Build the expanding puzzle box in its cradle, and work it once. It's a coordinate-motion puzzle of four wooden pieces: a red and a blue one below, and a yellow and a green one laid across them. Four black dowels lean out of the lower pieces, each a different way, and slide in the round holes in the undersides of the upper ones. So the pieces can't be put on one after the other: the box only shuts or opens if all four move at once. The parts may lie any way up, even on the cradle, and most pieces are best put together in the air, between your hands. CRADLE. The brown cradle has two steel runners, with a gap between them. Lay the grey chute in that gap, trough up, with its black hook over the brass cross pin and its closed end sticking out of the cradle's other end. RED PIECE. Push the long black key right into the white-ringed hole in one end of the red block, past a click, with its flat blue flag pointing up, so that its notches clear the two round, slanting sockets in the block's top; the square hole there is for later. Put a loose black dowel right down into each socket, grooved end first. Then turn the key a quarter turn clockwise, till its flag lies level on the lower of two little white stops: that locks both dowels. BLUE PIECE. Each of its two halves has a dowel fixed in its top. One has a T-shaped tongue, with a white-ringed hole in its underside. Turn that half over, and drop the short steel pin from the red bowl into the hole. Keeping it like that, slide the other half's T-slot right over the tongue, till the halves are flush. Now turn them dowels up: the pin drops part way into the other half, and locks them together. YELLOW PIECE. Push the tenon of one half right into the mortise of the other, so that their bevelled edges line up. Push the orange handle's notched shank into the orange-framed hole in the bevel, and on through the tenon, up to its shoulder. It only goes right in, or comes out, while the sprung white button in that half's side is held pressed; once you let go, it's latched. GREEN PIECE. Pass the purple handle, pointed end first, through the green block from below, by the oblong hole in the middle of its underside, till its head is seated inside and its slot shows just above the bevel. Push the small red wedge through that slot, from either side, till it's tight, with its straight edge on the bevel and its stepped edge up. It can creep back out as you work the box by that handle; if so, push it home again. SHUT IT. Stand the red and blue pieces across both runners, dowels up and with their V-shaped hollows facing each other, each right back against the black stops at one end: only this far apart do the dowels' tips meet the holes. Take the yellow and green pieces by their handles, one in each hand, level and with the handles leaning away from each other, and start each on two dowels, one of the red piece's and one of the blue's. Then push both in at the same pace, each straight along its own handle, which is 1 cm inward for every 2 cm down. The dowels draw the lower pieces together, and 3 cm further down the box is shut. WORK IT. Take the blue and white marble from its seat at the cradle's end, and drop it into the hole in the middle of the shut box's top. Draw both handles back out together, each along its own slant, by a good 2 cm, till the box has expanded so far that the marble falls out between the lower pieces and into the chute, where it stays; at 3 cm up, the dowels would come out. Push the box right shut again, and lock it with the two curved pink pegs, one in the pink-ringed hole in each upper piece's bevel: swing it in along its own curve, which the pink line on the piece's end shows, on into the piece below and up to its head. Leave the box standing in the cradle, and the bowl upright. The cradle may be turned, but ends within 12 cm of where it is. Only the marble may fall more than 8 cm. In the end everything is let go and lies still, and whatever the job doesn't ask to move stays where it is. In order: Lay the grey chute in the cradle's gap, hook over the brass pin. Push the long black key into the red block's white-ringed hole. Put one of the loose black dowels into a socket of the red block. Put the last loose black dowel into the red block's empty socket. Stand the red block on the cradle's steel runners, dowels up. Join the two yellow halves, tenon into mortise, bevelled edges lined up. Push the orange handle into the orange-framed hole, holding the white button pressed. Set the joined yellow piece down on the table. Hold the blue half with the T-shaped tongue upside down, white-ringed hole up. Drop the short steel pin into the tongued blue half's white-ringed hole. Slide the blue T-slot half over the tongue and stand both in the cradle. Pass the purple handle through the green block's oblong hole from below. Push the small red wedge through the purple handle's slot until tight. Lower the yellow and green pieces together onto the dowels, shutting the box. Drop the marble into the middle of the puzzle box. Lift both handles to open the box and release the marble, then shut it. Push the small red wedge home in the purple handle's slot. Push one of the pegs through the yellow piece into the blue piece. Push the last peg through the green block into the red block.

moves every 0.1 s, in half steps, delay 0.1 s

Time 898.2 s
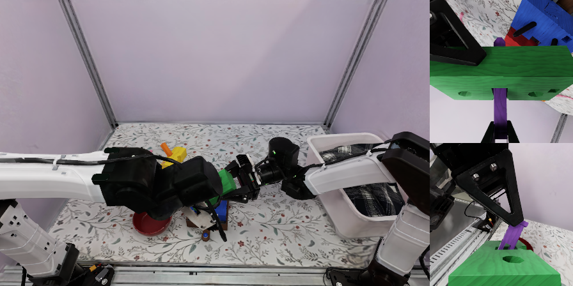C540 R500610333405504469469483593060 L489602333525562574418554482013

R495484503505500504490 L509514500494500497490
R495484503505500504490 L509514500494500497490
R495484503505500504490 L510514501494500497490
R495484503505500504490 L509514500494500497490
R497486502505500504490 L511514499494500497490
R497486502505502504490 L511514496494502497490
R498488501505502504490 L511514499495500498490
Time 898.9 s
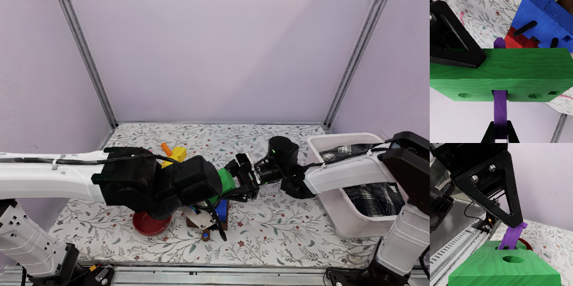C540 R500609333405504469469483593060 L489602334525562574418554482013

R498488501505502504490 L511514499495500498490
R500494504504502503490 L508510498
R503500505500502500490 L504504500497500499490
R503500505 L503502501
R502500503 L503502501
L504502500
R498498501 L504502503
R497496499 L503502505
R495492498501500497490 L503502505
R493490499503498496490 L505502504497500502490
R494490501 L506502499
R497494499 L507502496
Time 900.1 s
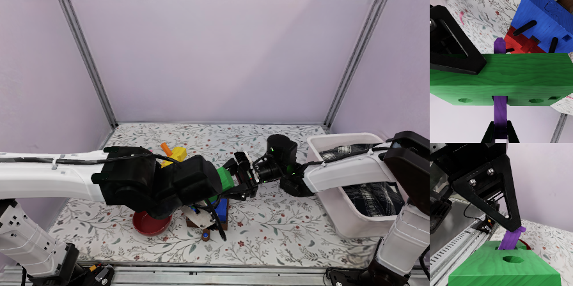C540 R498608333405504468468482593060 L489602334525562574418554482013

R501498497500500500490 L507502496498502497490
R501496497497502502490 L508502498
R499494498 L508502498500500496490
R499492498 L505504497
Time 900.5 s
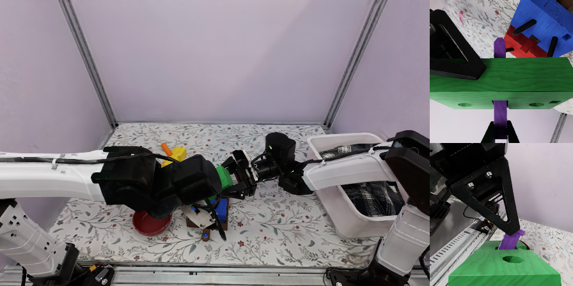C540 R498607334405504468468483593060 L489601334524562574418554482013

R496492497 L504506500
R496490497502500499490 L505506502497500499490
R495488498 L505504502
R493488499503500498490 L506504503497500502490
